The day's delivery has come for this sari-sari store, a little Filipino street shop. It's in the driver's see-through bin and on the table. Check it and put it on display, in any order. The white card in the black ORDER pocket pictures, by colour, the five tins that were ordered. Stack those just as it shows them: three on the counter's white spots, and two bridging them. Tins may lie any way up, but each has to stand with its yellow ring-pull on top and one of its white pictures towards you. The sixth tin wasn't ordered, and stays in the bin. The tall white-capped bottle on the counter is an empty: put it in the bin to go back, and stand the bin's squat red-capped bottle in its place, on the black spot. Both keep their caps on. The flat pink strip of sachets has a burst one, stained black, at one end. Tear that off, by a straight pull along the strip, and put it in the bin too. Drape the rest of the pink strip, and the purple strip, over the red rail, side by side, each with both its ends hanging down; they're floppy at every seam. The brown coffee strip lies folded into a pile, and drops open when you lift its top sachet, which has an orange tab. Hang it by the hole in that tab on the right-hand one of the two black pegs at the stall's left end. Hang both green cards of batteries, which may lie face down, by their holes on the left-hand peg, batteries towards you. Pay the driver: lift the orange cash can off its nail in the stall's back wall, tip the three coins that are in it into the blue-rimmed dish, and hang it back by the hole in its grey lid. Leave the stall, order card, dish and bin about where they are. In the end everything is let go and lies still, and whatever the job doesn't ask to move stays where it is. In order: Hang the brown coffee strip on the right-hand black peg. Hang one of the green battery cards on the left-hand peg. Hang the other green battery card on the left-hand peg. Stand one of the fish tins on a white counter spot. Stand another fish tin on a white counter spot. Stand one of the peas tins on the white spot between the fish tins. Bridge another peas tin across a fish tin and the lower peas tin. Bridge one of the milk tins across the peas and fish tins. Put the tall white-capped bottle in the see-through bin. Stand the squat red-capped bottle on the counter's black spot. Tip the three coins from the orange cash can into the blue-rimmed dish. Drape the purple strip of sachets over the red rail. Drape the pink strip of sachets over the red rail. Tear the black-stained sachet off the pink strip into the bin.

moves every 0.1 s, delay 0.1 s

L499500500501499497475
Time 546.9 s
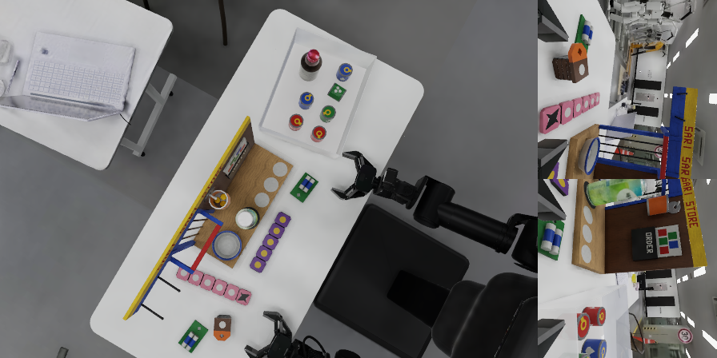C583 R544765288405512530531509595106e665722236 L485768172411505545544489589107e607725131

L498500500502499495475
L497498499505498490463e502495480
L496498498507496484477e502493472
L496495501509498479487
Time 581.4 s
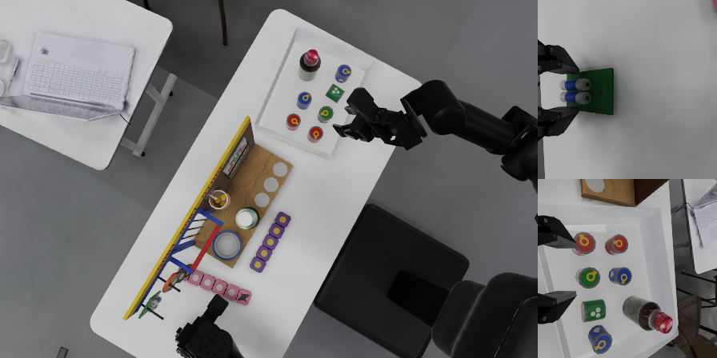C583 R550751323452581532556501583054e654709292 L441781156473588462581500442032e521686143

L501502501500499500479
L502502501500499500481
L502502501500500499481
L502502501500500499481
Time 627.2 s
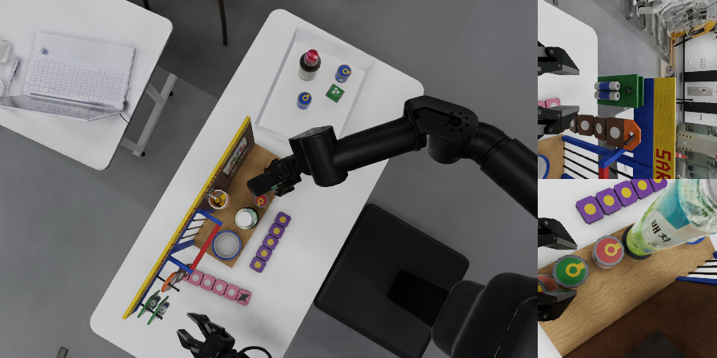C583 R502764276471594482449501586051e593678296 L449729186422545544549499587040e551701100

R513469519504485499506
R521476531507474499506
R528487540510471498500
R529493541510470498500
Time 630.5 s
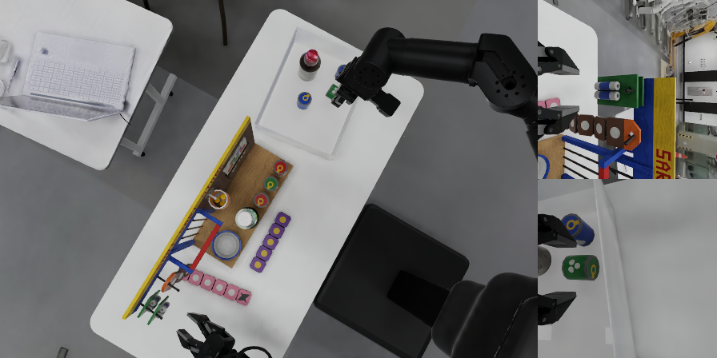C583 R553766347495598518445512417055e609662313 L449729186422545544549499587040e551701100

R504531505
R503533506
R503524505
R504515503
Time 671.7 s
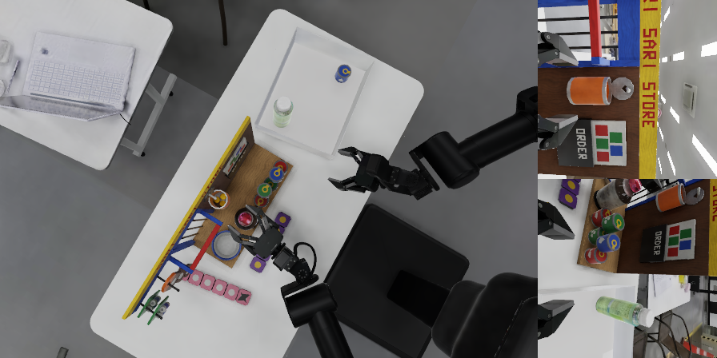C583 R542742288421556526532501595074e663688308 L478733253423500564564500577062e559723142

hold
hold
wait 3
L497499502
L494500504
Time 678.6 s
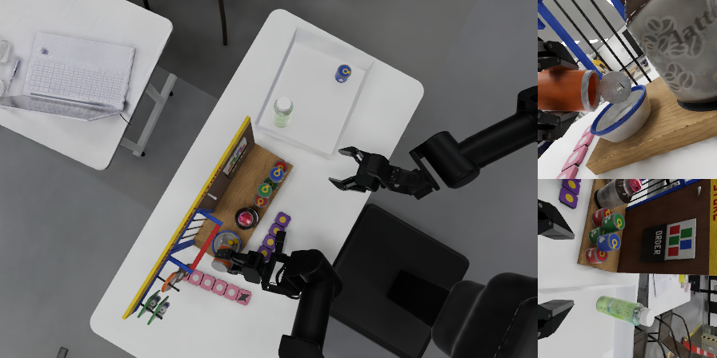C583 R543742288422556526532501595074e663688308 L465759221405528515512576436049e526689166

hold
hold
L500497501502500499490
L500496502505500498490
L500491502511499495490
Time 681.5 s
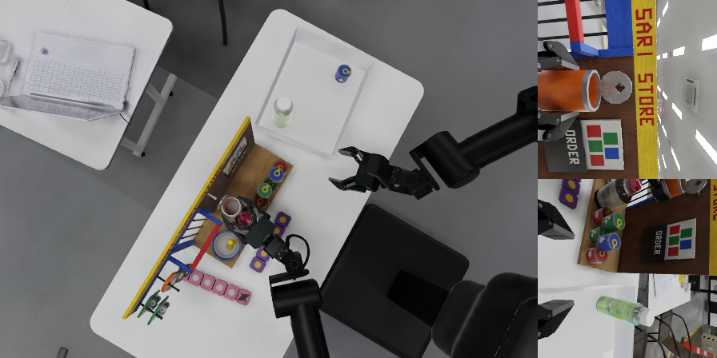C583 R543742288422556526532501595074e663688308 L473730260424500565565501576049e542712145

hold
hold
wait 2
L499501500
L498501501
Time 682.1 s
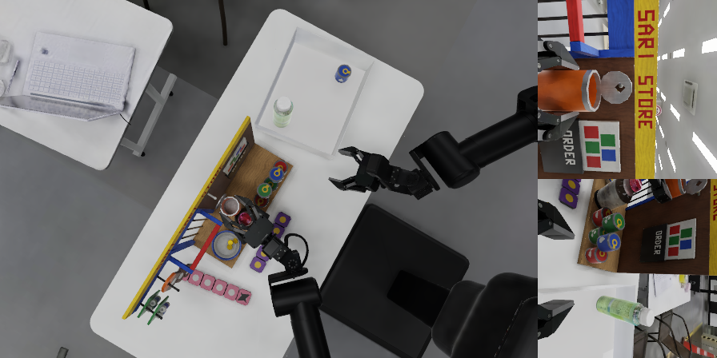C583 R543742288422556526532501595074e663688308 L473731260424500565565500576049e542713146

L496501503
L494500504
L495498503
L494498503
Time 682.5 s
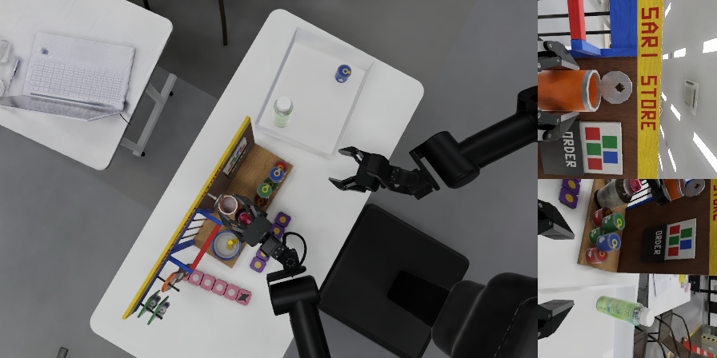C583 R543742288422556526532501595074e663688308 L471731261424500565565500576049e542712148

L493498504
L493498504
L500500500
L500500500
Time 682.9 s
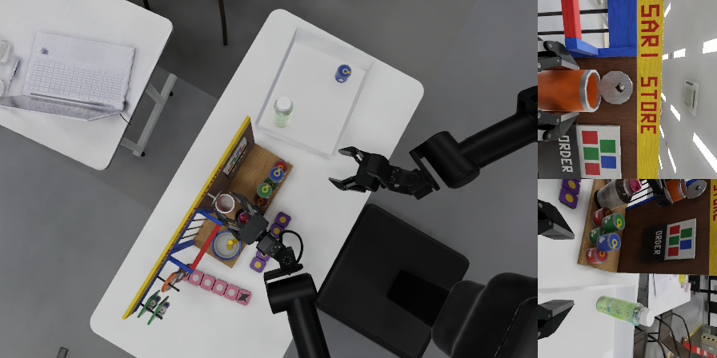C583 R543742288422556526532501595074e663688308 L469731262424500565565500576049e542712149

hold
hold
L502499499
L505498497
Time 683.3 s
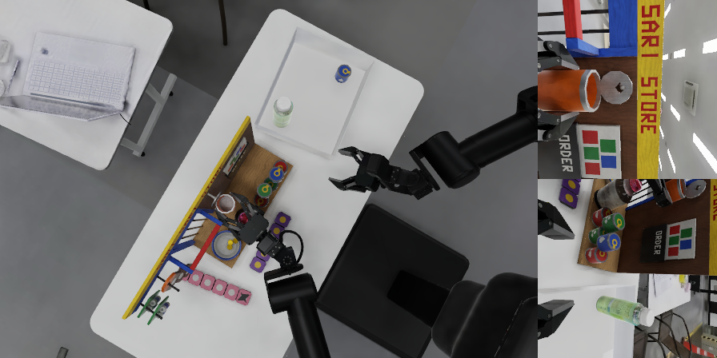C583 R543742288422556526532501595074e663688308 L470731262424500565565499576049e542712149

L505499496
L505501496
L506500496
L506500496
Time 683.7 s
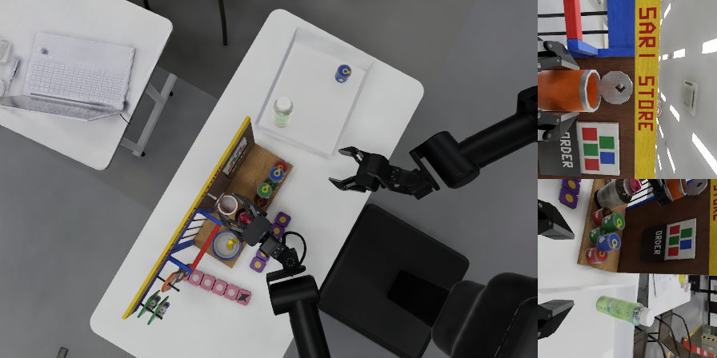C583 R543742288422556526532501595074e663688308 L472730261424500565565499576049e542712147

L503501497
L501501498
hold
hold
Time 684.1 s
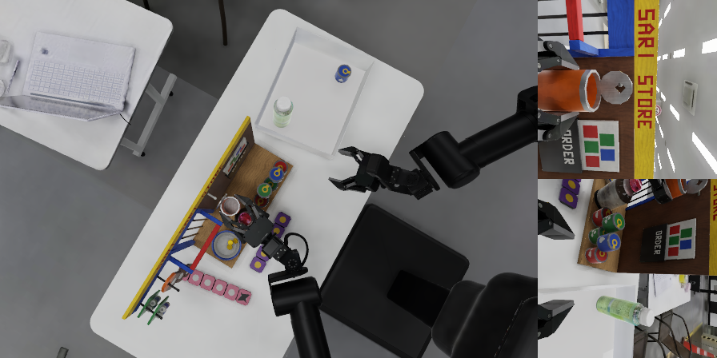C583 R543742288422556526532501595074e663688308 L473730261424500566566499576049e542713146

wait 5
L499501500
L498501501
L496500503
L495498505
L496497504
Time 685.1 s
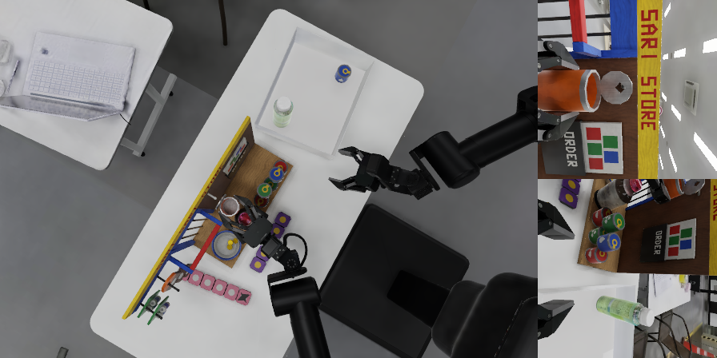C583 R543742288422556526532501595074e663688308 L472732261424501565565500576049e542712147

L495497504
L493498505
L494497504
L494497504
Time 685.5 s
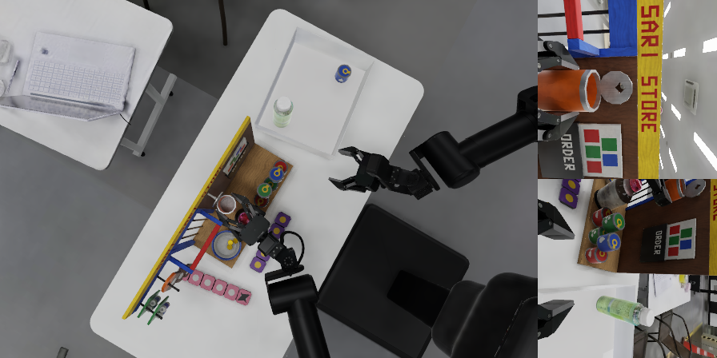C583 R543742288422556526532501595074e663688308 L470732262424500565565500576049e542712149

L494498505
L494498504
L494499504
L494499505
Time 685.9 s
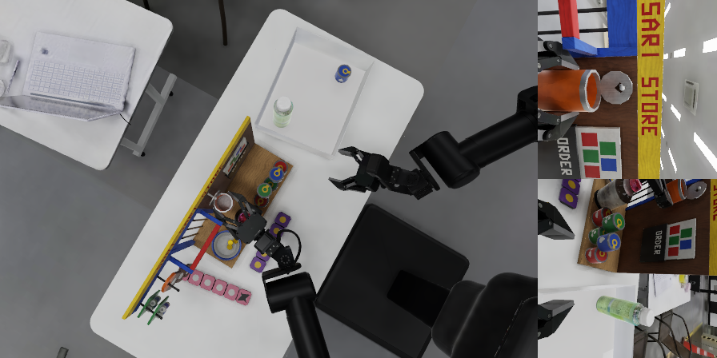C583 R543742288422556526532501595074e663688308 L468732263424500565565500576049e542712151

L495499504
L495499504
L493500504
L495499504
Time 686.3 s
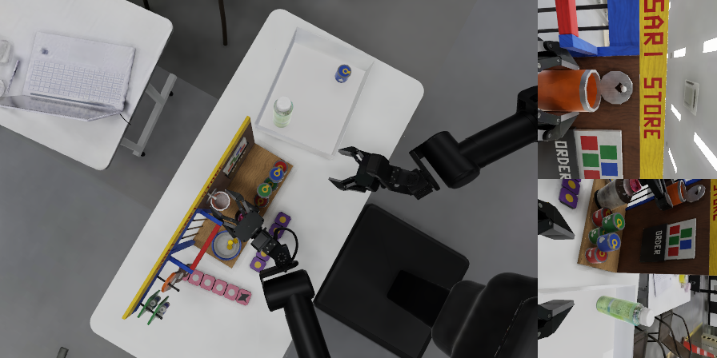C583 R543742288422556526532501595074e663688308 L466733264424500566566500576049e542711153

L497499503
L497499502
L500500500
hold
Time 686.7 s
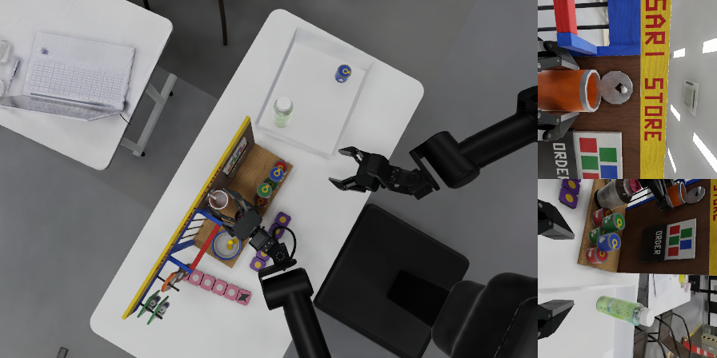C583 R543742288422556526532501595074e663688308 L465733264424500565565500576049e542711154

hold
hold
L500500499500500500514
L500500499500500500512
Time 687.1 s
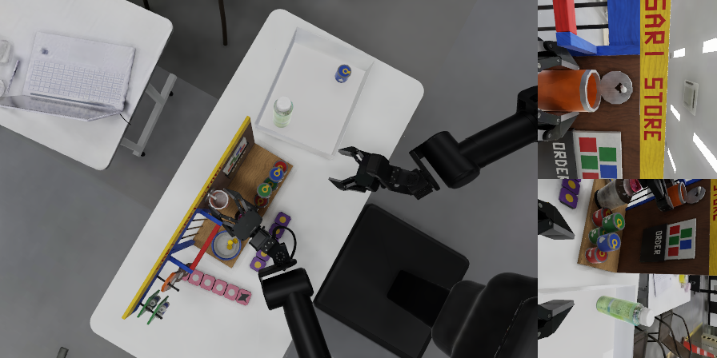C583 R543742288422556526532501595074e663688308 L465732264424500566566500576050e542711154

L500500500500500500509
hold
hold
hold
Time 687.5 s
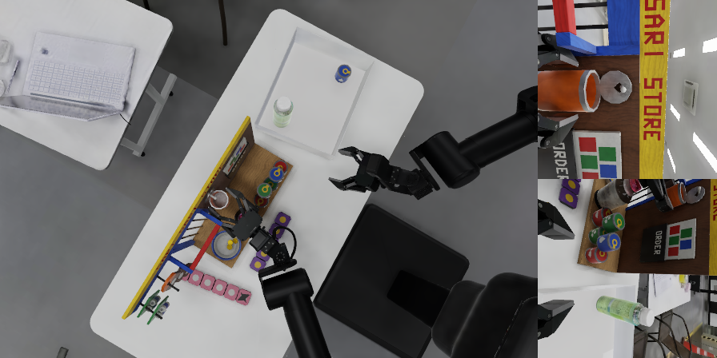C583 R543742288422556526532501595074e663688308 L465732264424500566566500576059e542712153

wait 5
L502500498
L505500496
L513501492
L519501489
L527502486
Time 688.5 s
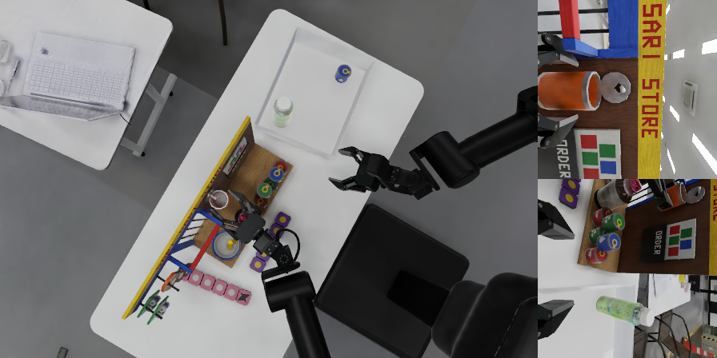C583 R543742288422556526532501595074e663688308 L470732262424500565565500576059e542712148

L532502483
L533505480492510499496
L530508477485520497500
L521508472483523498500
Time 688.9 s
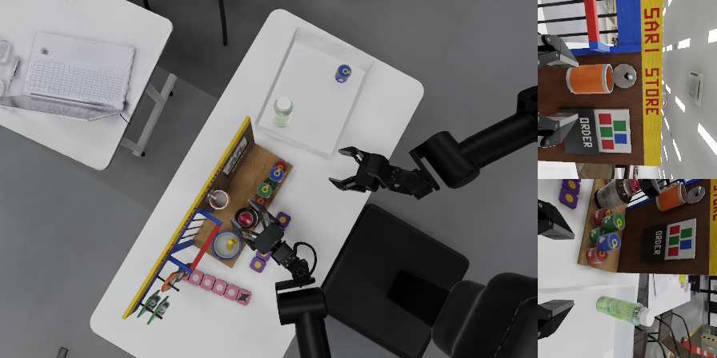C583 R543742288422556526532501595074e663688308 L483735254435510575576505565057e541709134

L519510473483524498500
L516516474482525498500
L512518474482524498500
L509521476482524498500
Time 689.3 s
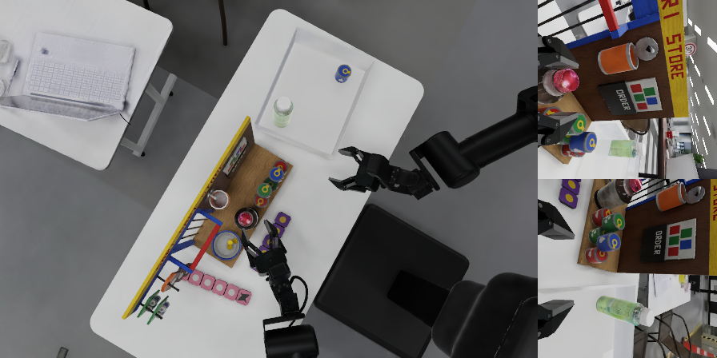C583 R543742288422556526532501595074e663688308 L491742244467534588594513530056e534698118

L508523478482524498500
L504525478481523499500e490487502
L503526479482524499500e490491509
L503526482483523498500
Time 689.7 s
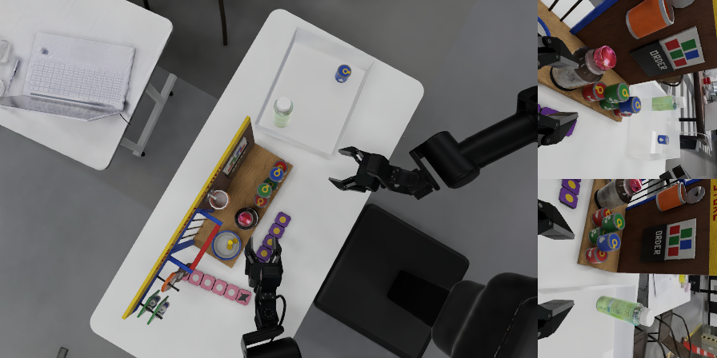C583 R543742288422556526532501595074e663688308 L496754235502558581599512489056e529691118

L503527485482523498500
L503522489485520498500
L502517492489515499500
L502512495492510499500
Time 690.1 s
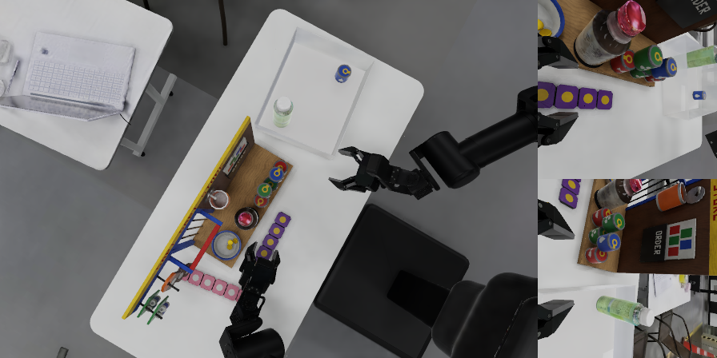C583 R543742288422556526532501595074e663688308 L499764229526574562591502459056e525689125

L501508498495507499500
L500503500498504500500
hold
hold
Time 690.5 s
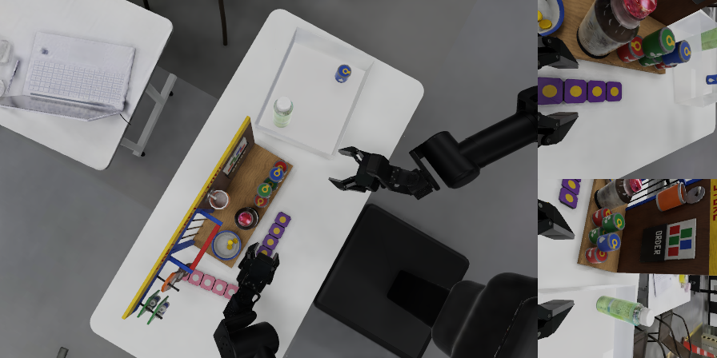C583 R543742288422556526532501595074e663688308 L499767228530576557589499454056e524689130

hold
L502503502
L503506504
L506515508500500500504
L508523510
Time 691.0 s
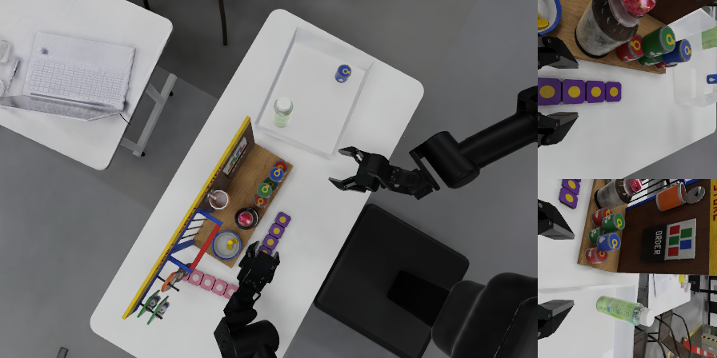C583 R543742288422556526532501595074e663688308 L499769230530576557589500454057e525691132

L510528511
L509528511
L507521507
L505515504
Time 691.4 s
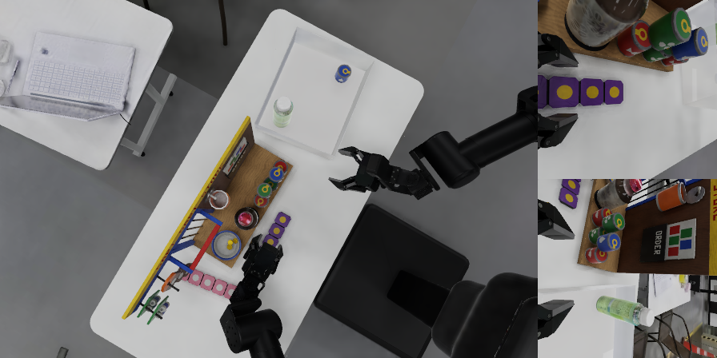C583 R543742288422556526532501595074e663688308 L502779234530576557589500454059e526695138

L502508502
L502505502
L501502501500501500464
L501501500500501500464
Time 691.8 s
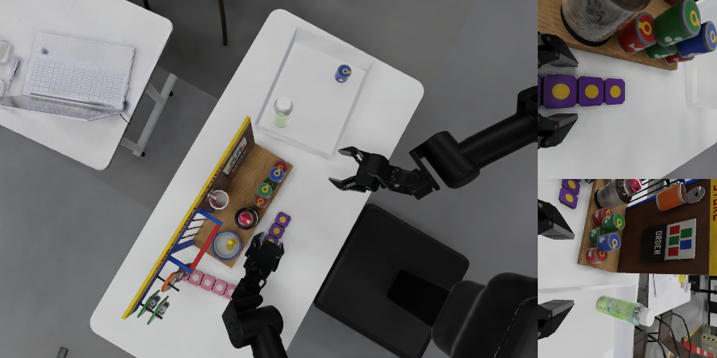C583 R543742288422556526532501595074e663688308 L503781235530576557588500453049e527696140

L501501499500500500476
L501501500500500500481
L501501500500500500481
L500501499500500500481
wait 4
L500496499
L500491499
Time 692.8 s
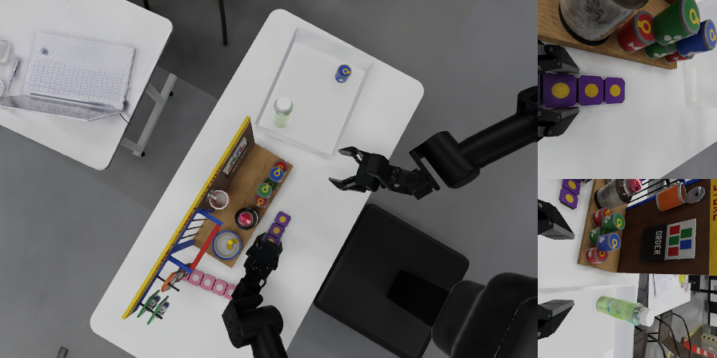C583 R543742288422556526532501595074e663688308 L503781235531576557588499453043e527695139

L499477501
L498465502
L497451503
L497444502
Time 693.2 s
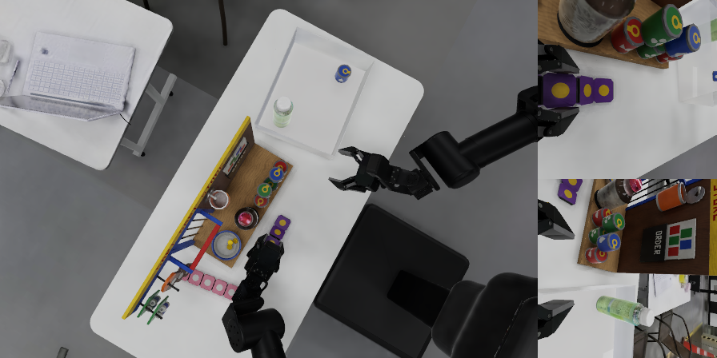C583 R543742288422556526532501595074e663688308 L504770234531577556588498453043e525691134

L494440503501489501490
L491441502501479501490
L492443501502476501490e502490476
L489443501502475501490e503496484
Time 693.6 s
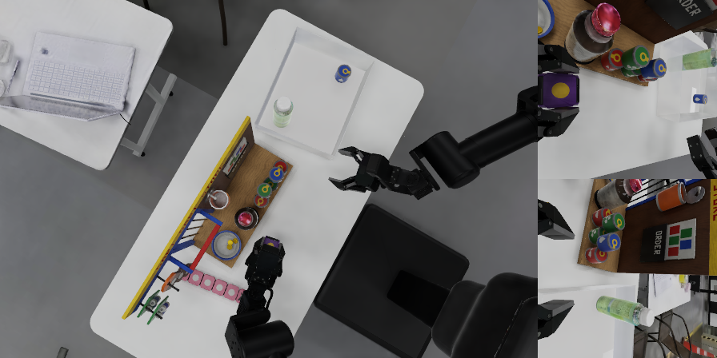C583 R543742288422556526532501595074e663688308 L500748234514577562598499478043e523684126

L489445500502475500490
L486445501501475501490
L483446502501475501490
L483445506503476501490
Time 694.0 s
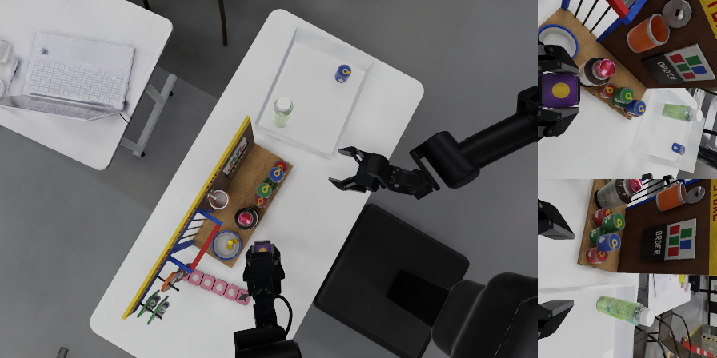C583 R543742288422556526532501595074e663688308 L494728233489578562598500518043e523685125

L480448506503475500490
L477450506502475499490
L471452509502474499490e489485524
L464451510502472500490e486475521
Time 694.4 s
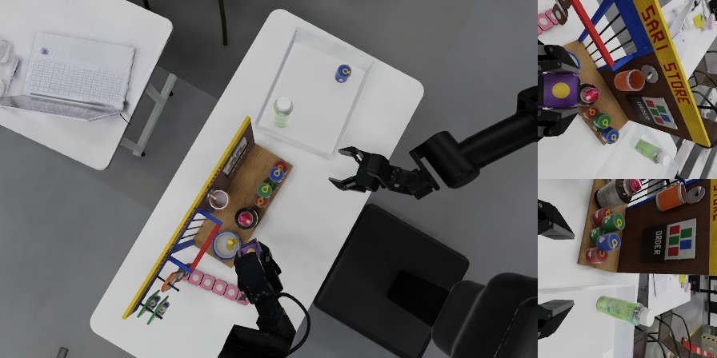C583 R543742288422556526532501595074e663688308 L485710234468577555585499552043e522686136

L458460511501473501490
L460471516501475501490
L466484517501479500490
L472492516501484500490
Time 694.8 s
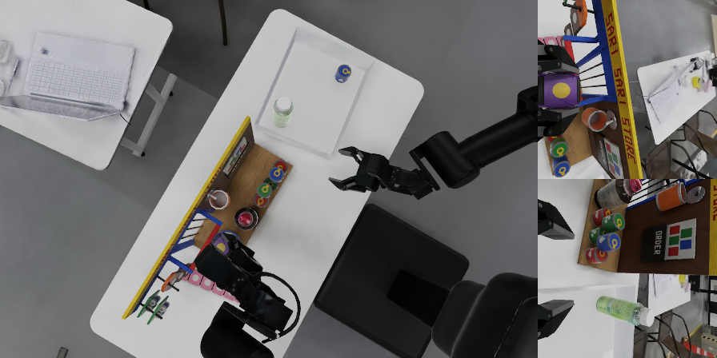C583 R543742288422556526532501595074e663688308 L468699238449577539560499580043e518679145

L480497511500489500490e497488514
L489497508501493500490e497488507
L495496504
L498497501
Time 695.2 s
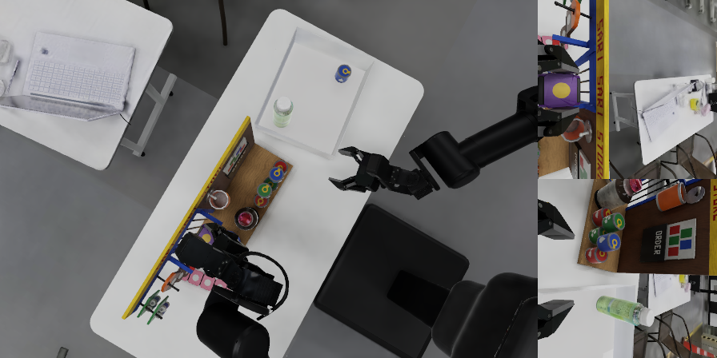C583 R543742288422556526532501595074e663688308 L463699241445577533550499587043e517677150

L499496501
L499496501
L499496501
L500497501
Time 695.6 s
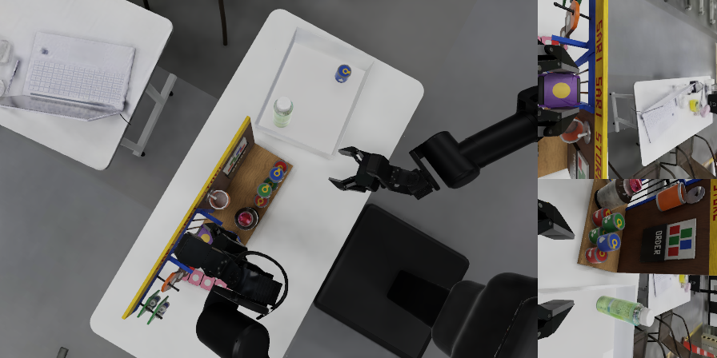C583 R543742288422556526532501595074e663688308 L462699241444576532550499587043e517676150

hold
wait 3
L500503500
L500506500
L500516500
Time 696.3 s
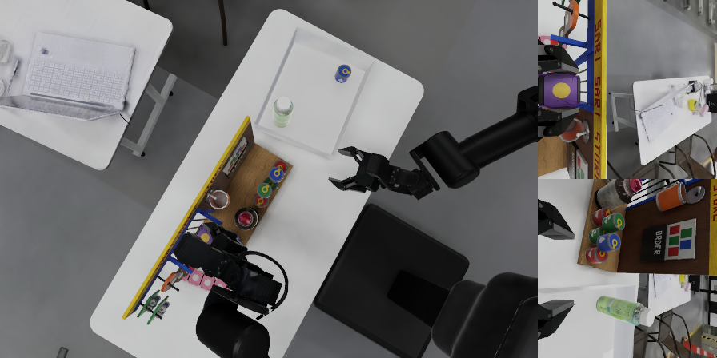C583 R543742288422556526532501595074e663688308 L462699241444576533550499587043e518677150

L501524499
L501531498
L500531498
L501526497
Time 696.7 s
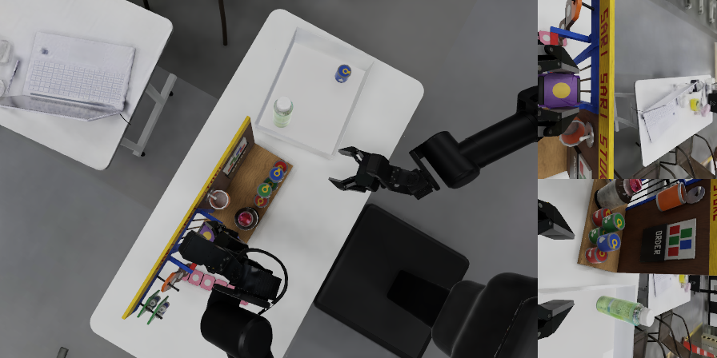C583 R543742288422556526532501595074e663688308 L462709242444576533550499587043e519680149

L501521497e501504494
L500518498e501503494
L499515497
L500513498
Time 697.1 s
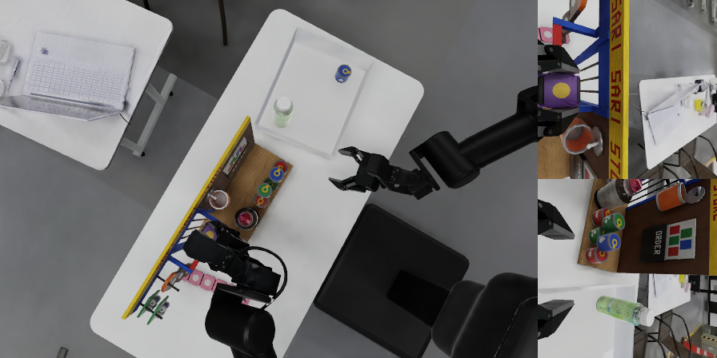C583 R543742288422556526532501595074e663688308 L462715242444576533550498587043e519683148

L500512498
L500510498
L500509498
L500510497
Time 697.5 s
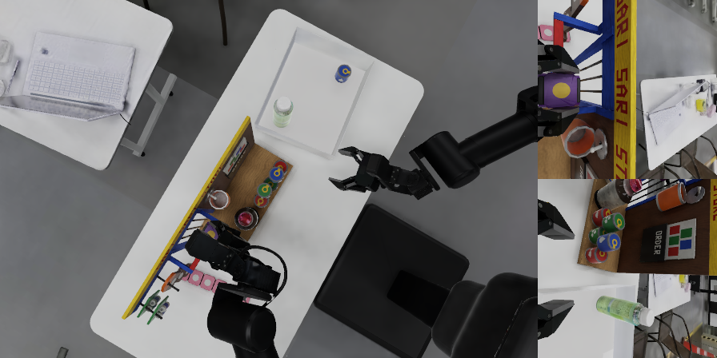C583 R543742288422556526532501595074e663688308 L463718242444576533550499587043e520684147

L500510497
L499507498
L499504498
L499503498
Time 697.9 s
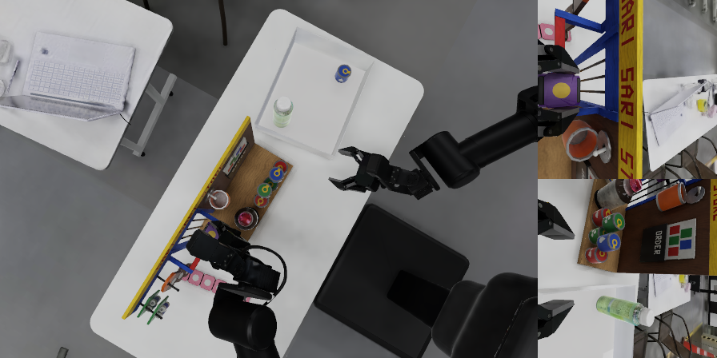C583 R543742288422556526532501595074e663688308 L463720242444576533550499587043e520685147

L500502498
L500502498
L500503498
L500502499
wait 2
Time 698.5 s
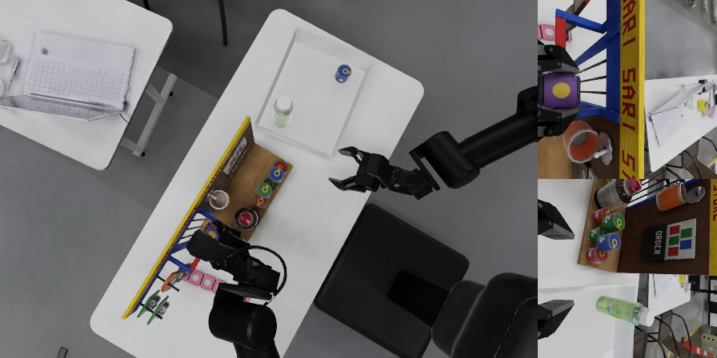C583 R543742288422556526532501595074e663688308 L463721241444576533550499587043e520685147

L499500499500500501514
L499500499500500501512
L501501500500500500509
hold
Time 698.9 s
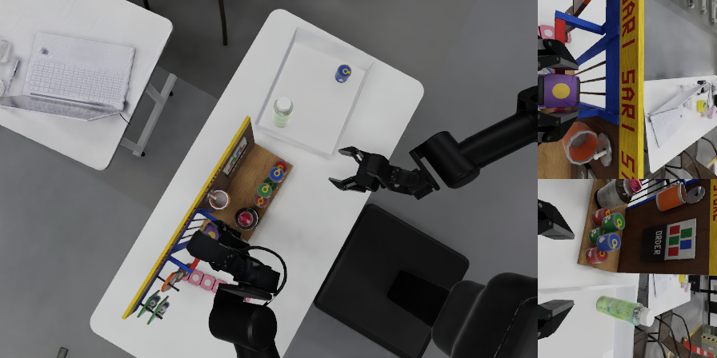C583 R543742288422556526532501595074e663688308 L462721241444576533549499587053e520685147

hold
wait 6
L501497500
L502494499
L505487497
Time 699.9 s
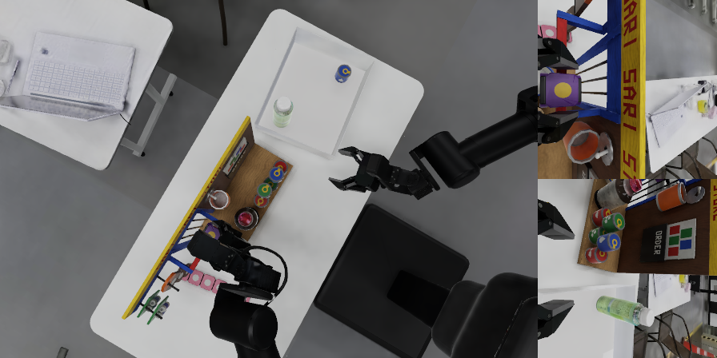C583 R543742288422556526532501595074e663688308 L463720241444576533550499587054e520685146

L506480495
L503475485500499500506
L501472477500499500506
L494495465500497500505
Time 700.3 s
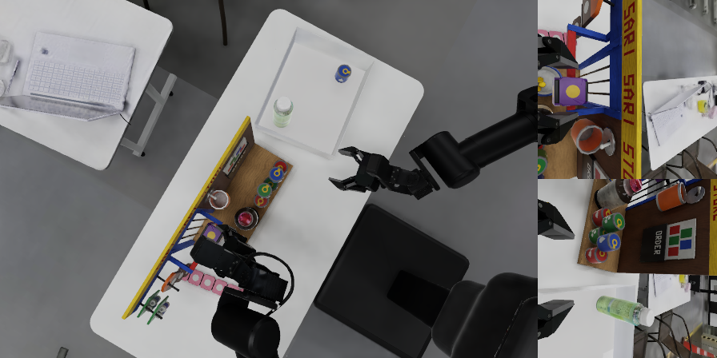C583 R543742288422556526532501595074e663688308 L466712236445577532549499587058e520684141

L489519457499496499500
L490541455498496498500
L491545460499496498500
L494550464498496497500
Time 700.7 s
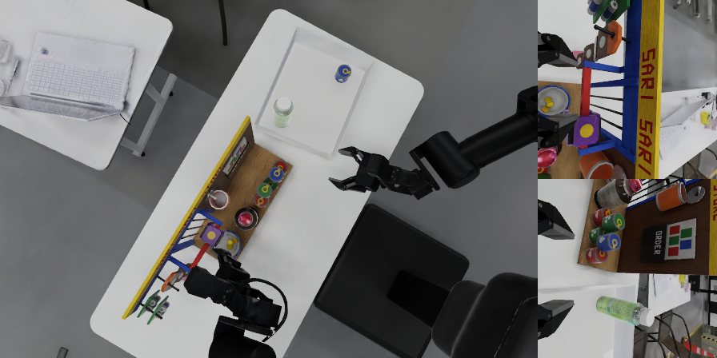C583 R543742288422556526532501595074e663688308 L463724220444578529545499589060e523687130

L494551466498496498500
L495553469498496498500
L496555469498496497500
L497554472498497497500
